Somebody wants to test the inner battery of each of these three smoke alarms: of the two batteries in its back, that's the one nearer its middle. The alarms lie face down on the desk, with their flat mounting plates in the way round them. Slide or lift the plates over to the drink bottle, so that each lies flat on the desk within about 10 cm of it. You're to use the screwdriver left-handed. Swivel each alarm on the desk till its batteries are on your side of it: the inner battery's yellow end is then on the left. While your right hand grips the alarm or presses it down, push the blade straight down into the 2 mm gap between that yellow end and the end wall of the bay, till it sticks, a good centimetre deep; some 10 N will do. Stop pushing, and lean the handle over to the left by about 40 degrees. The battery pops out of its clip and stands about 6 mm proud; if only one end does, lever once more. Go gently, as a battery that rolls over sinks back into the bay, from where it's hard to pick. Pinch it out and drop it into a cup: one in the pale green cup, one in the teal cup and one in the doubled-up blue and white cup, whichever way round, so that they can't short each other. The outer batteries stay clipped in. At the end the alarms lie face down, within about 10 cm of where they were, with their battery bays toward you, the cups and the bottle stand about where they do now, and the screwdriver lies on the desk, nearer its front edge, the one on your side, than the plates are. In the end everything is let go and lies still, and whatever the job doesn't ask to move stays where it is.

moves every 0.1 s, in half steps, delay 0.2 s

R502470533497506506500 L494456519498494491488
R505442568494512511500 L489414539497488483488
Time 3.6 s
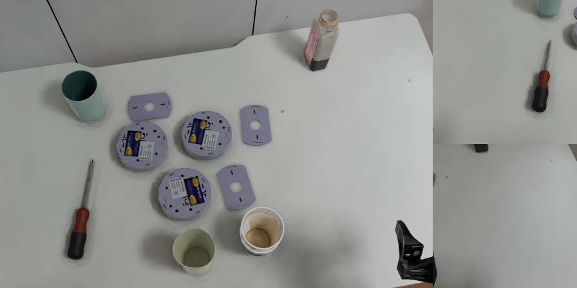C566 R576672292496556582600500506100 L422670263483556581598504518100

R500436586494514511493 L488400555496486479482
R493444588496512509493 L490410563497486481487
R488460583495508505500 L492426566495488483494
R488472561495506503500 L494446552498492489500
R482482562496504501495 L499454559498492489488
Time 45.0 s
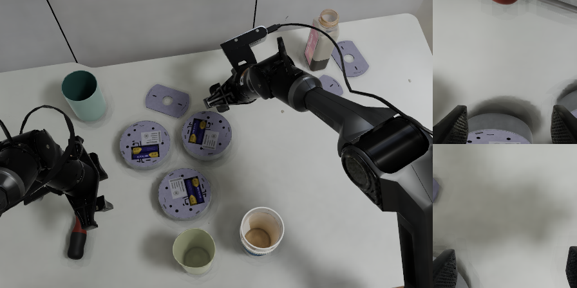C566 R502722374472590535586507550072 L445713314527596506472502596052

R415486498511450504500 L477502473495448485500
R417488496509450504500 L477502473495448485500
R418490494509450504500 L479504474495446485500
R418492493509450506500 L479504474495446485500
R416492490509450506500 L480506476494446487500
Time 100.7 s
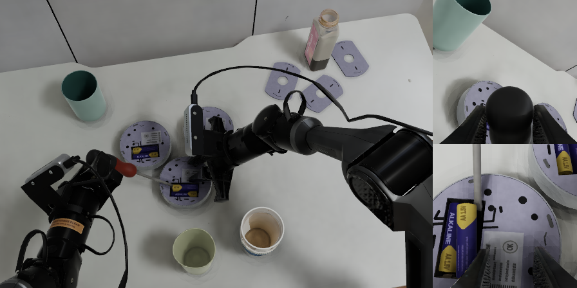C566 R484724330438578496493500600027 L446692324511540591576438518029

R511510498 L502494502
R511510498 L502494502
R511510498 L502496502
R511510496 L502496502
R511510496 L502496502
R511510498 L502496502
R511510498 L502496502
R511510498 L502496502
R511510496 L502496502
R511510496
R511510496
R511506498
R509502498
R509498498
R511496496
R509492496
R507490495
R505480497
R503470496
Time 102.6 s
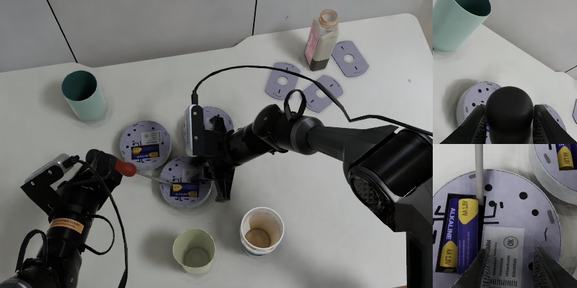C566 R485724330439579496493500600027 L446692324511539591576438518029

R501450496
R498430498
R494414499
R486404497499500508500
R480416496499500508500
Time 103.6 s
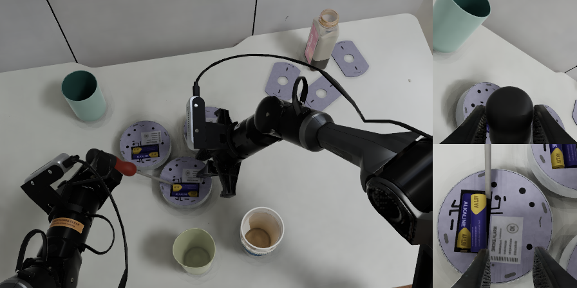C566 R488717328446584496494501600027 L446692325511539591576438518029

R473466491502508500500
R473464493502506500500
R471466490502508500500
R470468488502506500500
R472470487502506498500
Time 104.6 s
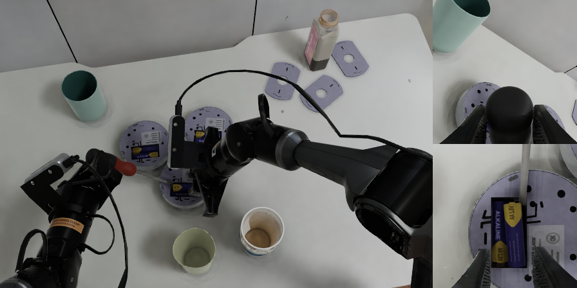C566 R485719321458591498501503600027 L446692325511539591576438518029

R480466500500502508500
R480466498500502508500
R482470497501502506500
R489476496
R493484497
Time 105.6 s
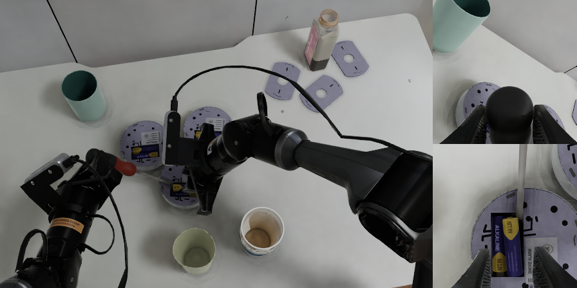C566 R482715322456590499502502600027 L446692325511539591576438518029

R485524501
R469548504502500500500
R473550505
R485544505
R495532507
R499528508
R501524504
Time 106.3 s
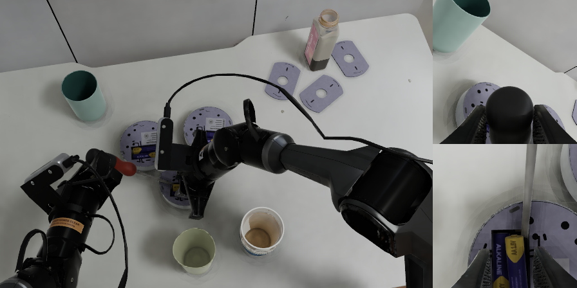C566 R478721321456590499502502600027 L446692325511539591576438518029

R504520503
R506516503
R506516501
R506516501
R506516501
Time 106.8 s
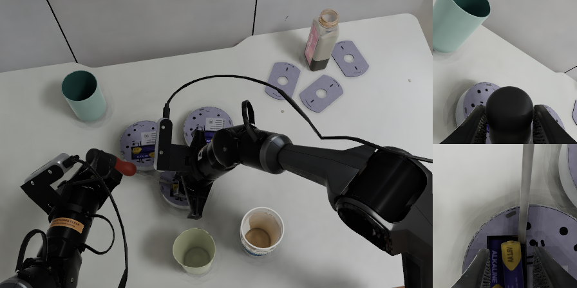C566 R478722322455589500502501600027 L446692325511539591576438518029

R506512501
R504508501500500498480
R502504502500500500480
R502502502500500500492
R502500502500500500495
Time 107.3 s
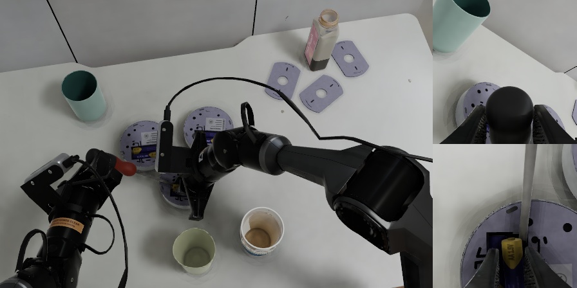C566 R478724322456590500502501600014 L446692325511539591576438518029

R500500500500502500495
R500500500500500500495
R500492502 L494494501
R500484502 L487488502
R500464500 L484484501
R500448500 L485482501
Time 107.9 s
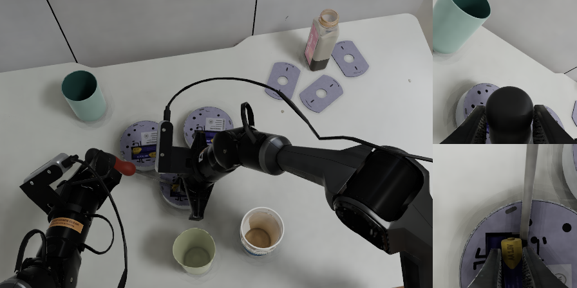C566 R478724322455590500502501600012 L445691325511539592576438518029

R498452500 L492490500
R498464500 L488488500
R498478502 L484486499
R498484502 L482482499
R498484502 L490490498
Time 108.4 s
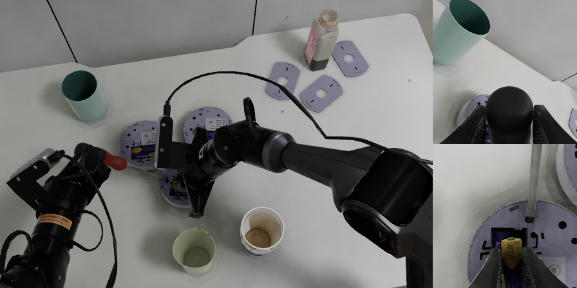C566 R479720322456590499502502600012 L442687325510538592576437517029

R496484501 L492494499
R498486502 L492496499
R498490502 L490494498
R500496502 L490494498
L490494498
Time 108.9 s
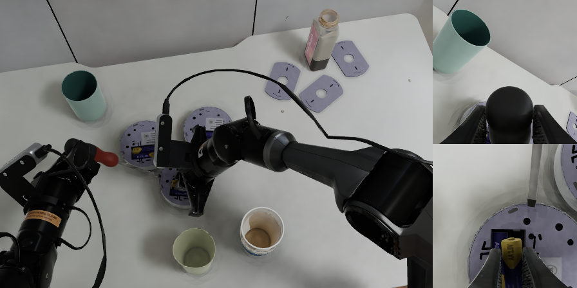C566 R478718322456590500502501600012 L439683326510538592576437517029

L490494498
L494498499
hold
L500506498
L500506498
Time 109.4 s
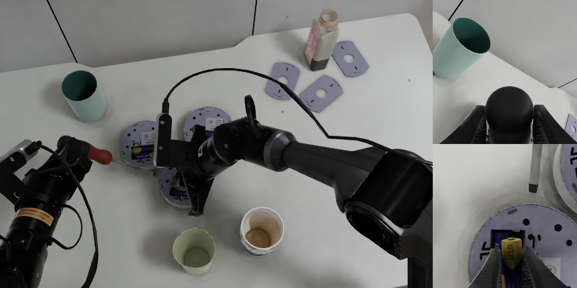C566 R478718322456590500501501600012 L437681326511538592575437517029

L500506498
L500504498
hold
hold
hold
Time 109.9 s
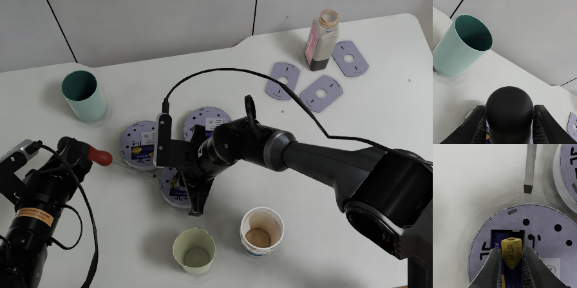C566 R478718322456590500501501600012 L437682326511539591576437518029

R523470484500502502490
R544440470
R567428456499502504490
R581432450
R583452449497500504490
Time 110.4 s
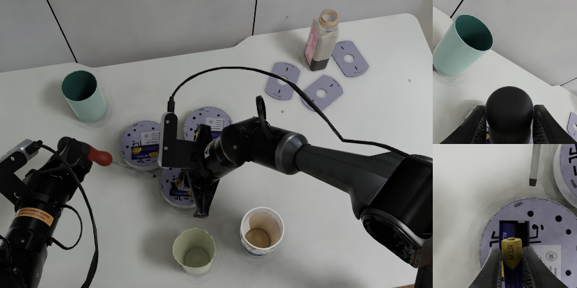C566 R482711319454589501502500600012 L437682326511539591576437518029

R577466449
R565478455
R565488455497502504490
R565494455
R563500457
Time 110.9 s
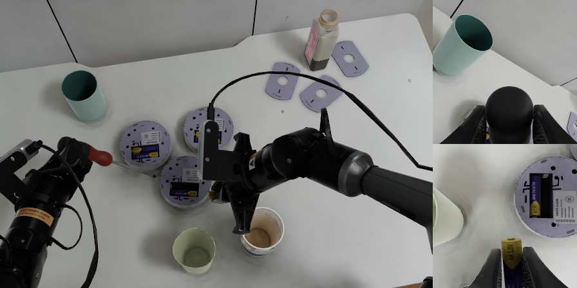C566 R497700310452588501502500600012 L437682326511539591576437518029

R542502471
R533508476
R531514477498500502490
R531516477
R526514483
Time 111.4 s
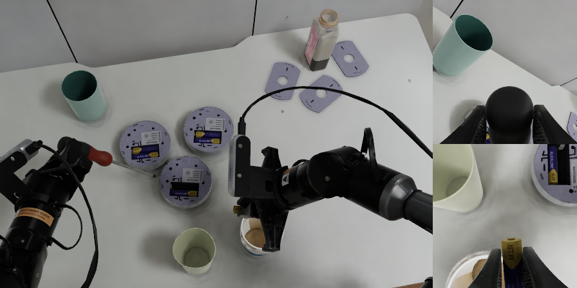C566 R508699303451587501503501600012 L437682326511539591576437518029

R519512487499502504490
R516510491
R514510490
R514510492
R516510493
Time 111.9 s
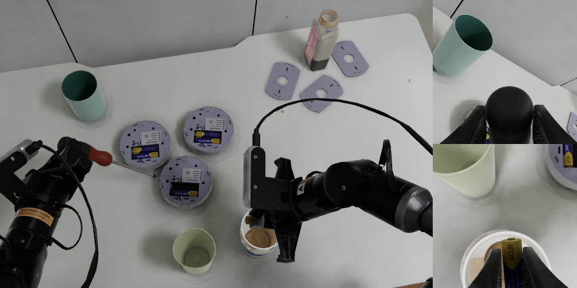C566 R512701300450586500502502600012 L437682326511539591576437518029

R513508496
R507506497
R502506498
R502506500
R502504500
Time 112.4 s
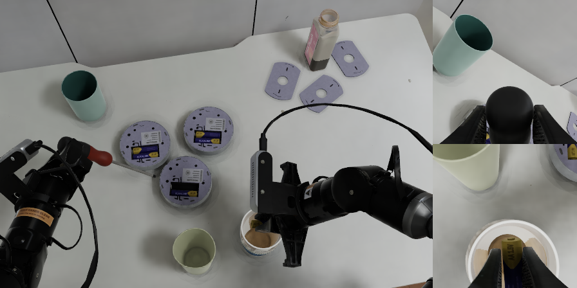C566 R514702298449586500502502600012 L437682326511539591576437518029

R502504500
hold
hold
hold
hold
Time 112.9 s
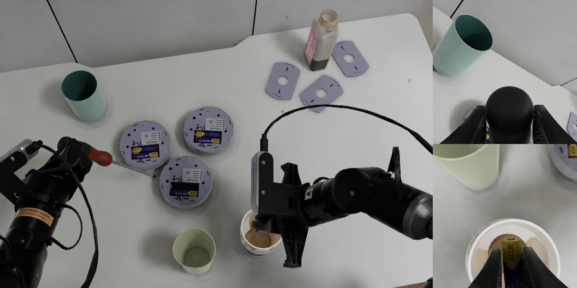C566 R515702298449586500503502600012 L437682326511539591576437518029

hold
R500508500
R498514502
R498518502
R498522502
R500524502
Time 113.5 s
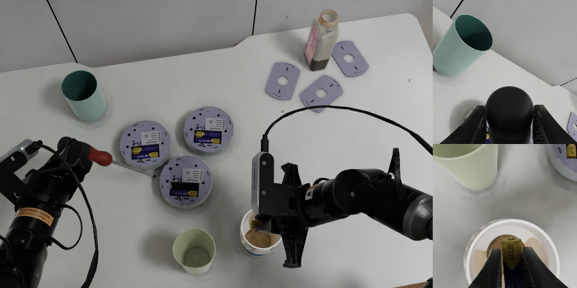C566 R514703299448586501503501600012 L437682326511539591576437518029

R500524500
R500520500
R500514500
R500510500
R500508498498500500515
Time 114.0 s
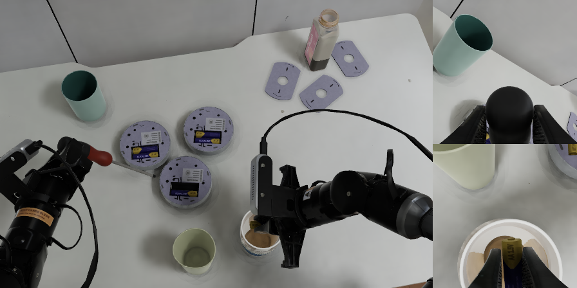C566 R514706299448585501503501600012 L437682326511539591576437518029

R500508498496498499515
R500508498496498497511
R501506496
R498504498
hold
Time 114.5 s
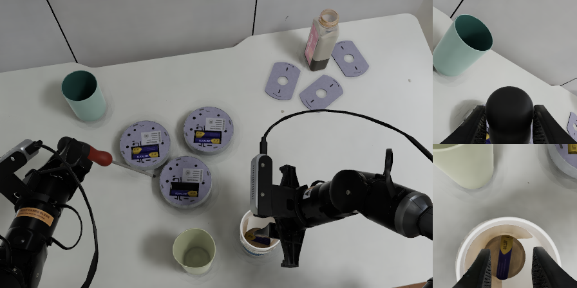C566 R514707299448585501503501600026 L437682326511539591576437518029

hold
hold
hold
hold
hold
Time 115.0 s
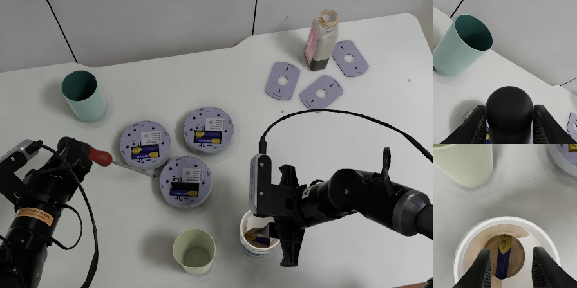C566 R514707300449586501504501600026 L437682326511539591576437518029

hold
R500476498 L516470534513500509490
R500452498 L532440567525502519490
R494450521502500502500 L540430579528502522490
R487458544501500504500 L539434573526500521490
R482468562501500506500 L539444564525498519490
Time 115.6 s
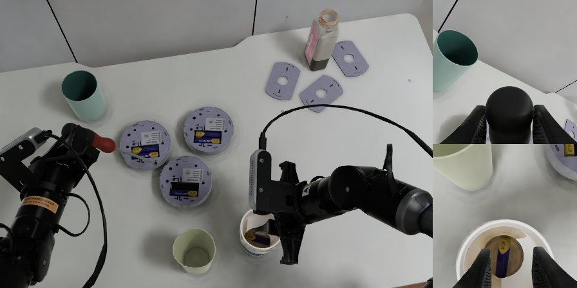C566 R514703300449586500504502600026 L440676332510533594579441512029

R489482549 L526466544516498513490
R486496552499498506500 L529470540514496513490
R482506562499498506500 L537468542513494515490
R476510575500498508500 L546460549517494519490
R474512581500500508500 L546462545517490519490
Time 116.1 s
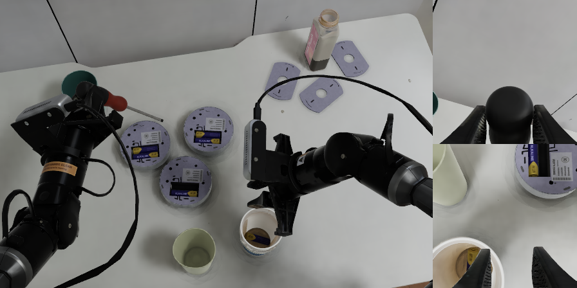C566 R511699311447585501503501600026 L448666343508520598586449504029

R474514581500500508500 L549470542512490521490
R476516581500500508500 L550476538510488520490
R477518579500498508500 L551486530504488521490
R477518579500498508500 L554494525502488521490
R475520579500500508500 L555502521500486522490
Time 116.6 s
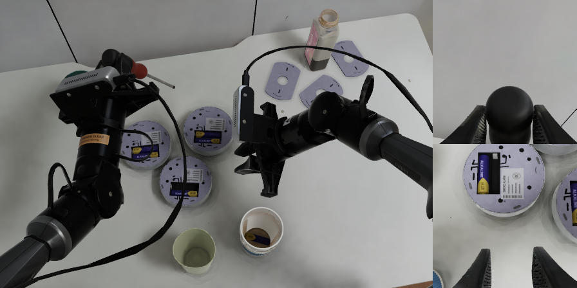C566 R506703328443583500503502600026 L458658353502511599591460503029

R477522577499500508500 L556516515494486523490
R477524577498500510500 L558526507489488524490
R477524577500500510500 L558532503487488524490
R478526575500498508500 L560544495483490525490
R478528573500498508500 L557550488481490527490
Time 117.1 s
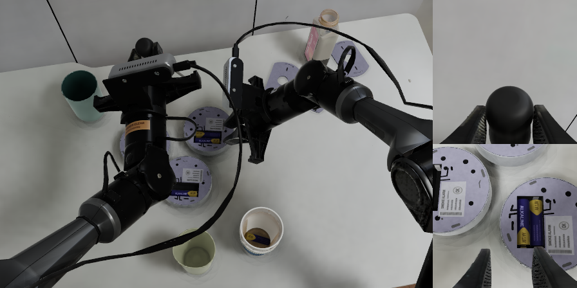C566 R501710345440580500503502600026 L471658357493513599596473510029

R481526566500500508500 L550552485479492525490
R487520548499500506500 L537544487484494519490
R493508525 L529540487484496517490
R496498509 L523538486487496516490
R500492502 L521536486487498514490
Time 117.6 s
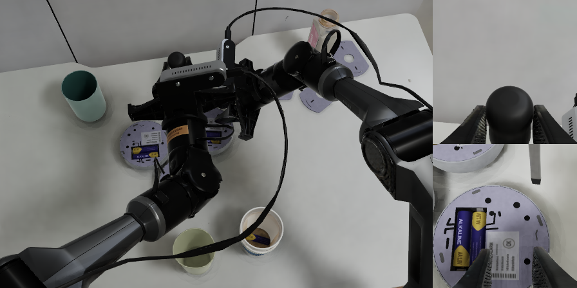C566 R497717359437578500502502600026 L482665355487522597598489516029

R500492502 L519534487489498514490
R500494502 L516528489492498511490
R500494502 L516524491492498511490
R502494500 L514524490492500509490
R500496500 L514524490492500509490
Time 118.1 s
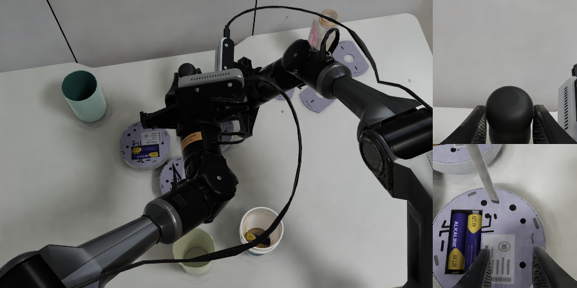C566 R496717359437578499502503600026 L485670353483528595598497518029

L514524490492500509490
L512520492494500509490
L507516495497500507490
L505512497
L505510497
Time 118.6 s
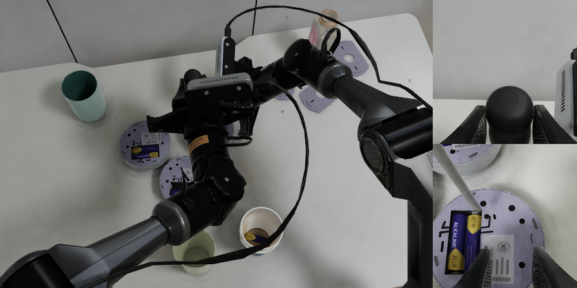C566 R496717359436577499502503600026 L487673351482531593598501518029

L505510497
L505510497
L503510496
L502506498
hold
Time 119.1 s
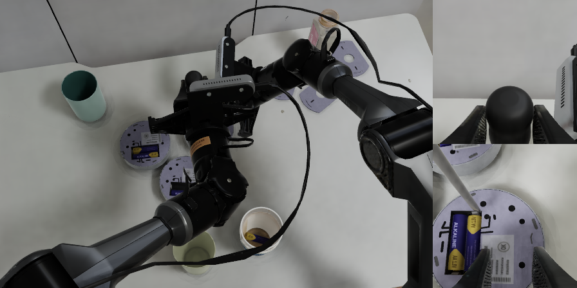C566 R496717359436577499502503600026 L487674351482531593598503518029

hold
hold
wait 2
R498516498504502501500 L497506493500502498490
R499532496508506501500 L496510487500506498490
R498538498510508500500 L497512483500506500490
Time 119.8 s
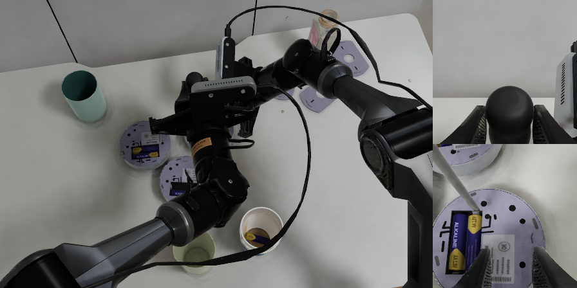C566 R496717359436577499502503600026 L488674351482531593598504518029

R497528504508506500500 L501504486500506498490
R495522505506502499500 L503494493500506498490
R493520503 L505492495501506496490
R496522499 L505494497
R496526497 L502496498
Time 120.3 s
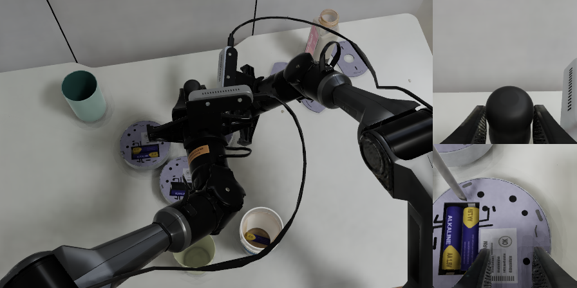C566 R497721359436577504505499600026 L487677349482532593598504517029

R498530498 L500498500
R498530498 L498500502
R498526500 L496500501
R498520500 L491502502
R498516498 L489504504
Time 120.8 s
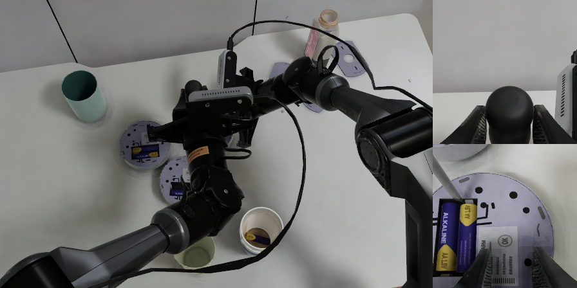C566 R497724359436576505505498600026 L487677349484532594599504515029

R498516498 L491502504
R498516498 L493500505
R500516500 L495498503
R500514498 L495498503
R500512498 L495498503
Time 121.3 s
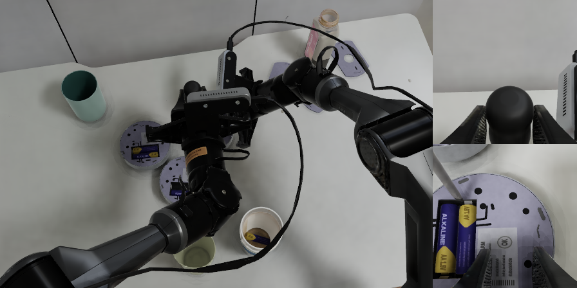C566 R496724359435576505505498600026 L486677349485532594599503515029

R501512496 L496498501
R501512496 L496498501
R501510496 L496498501
R501510496
R501510496
R501510496
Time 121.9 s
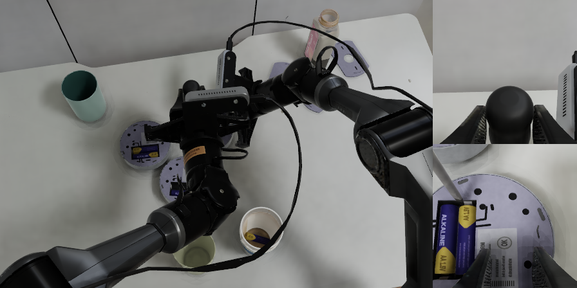C566 R496724359435576505505498600026 L486677349485532594599503515029

R501508496
R501508496
R503508496
R503508496
R503508496
R503508496
R503508496 L500502500
R503508496 L500504502
R501508496 L498506502
R503508496 L498508502
R503508496 L498510502
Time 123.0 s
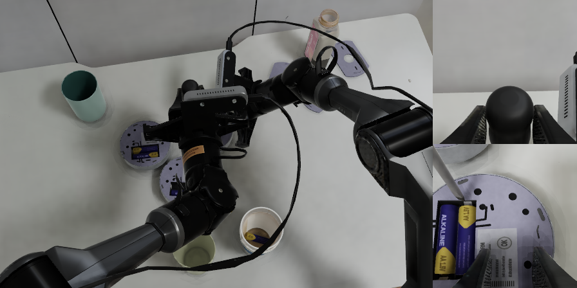C566 R496724359435576505505498600026 L486677349485532594599503515029

R503508496 L500512502
R501508496 L500514502
R501508496 L500518502
R503508496 L500520502
R503508496 L500524500
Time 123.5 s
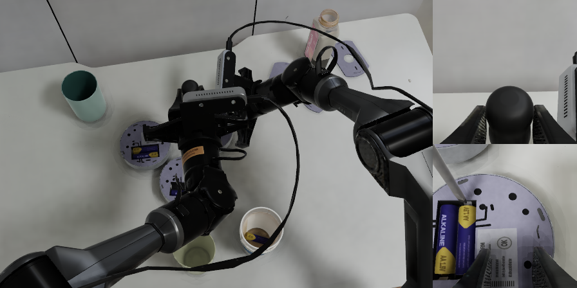C566 R496724359435576505505498600026 L486677349486531594599502514029

R503508496 L500522500
R503508496 L500520502
R503508496 L500516502
R503508496 L500514502
R503508496 L500514502
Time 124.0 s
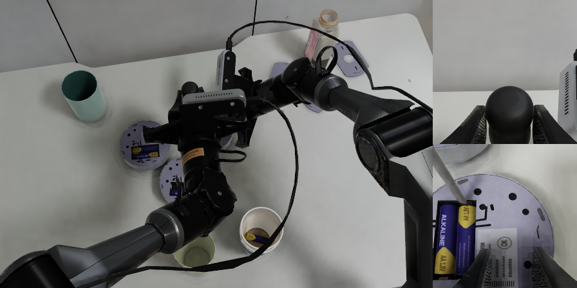C566 R496724359435576505505498600026 L486679349486531594599501514029

R503508496 L500514502
R503508496 L500514502
R503508496 L500512500
R503508496 L500512500
R503508496 L498512500
R503508496 L500510500
R503508496
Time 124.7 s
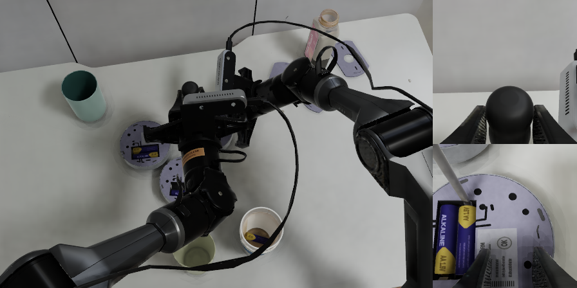C566 R496724359435576505505498600026 L486679350486531594599502514029

R503510496
R503510496 L500508500498498502490
R503508496 L500514500
R503508496 L500514500
R503508496 L500518498497500504490
R503508496 L503524496495502505490
R503510496 L503524496495502505490
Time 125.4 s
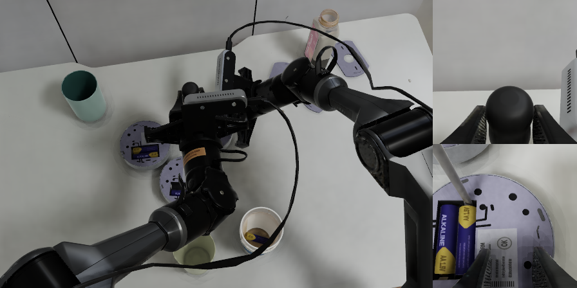C566 R496724359435576505505498600026 L486680350485531594599503515029

R503510496 L505526495495502505490
R503508496 L505530493495502507490
R503508496 L503530493495502507490
R503508496 L503528494493502505490
R503508496 L501528494493502505490
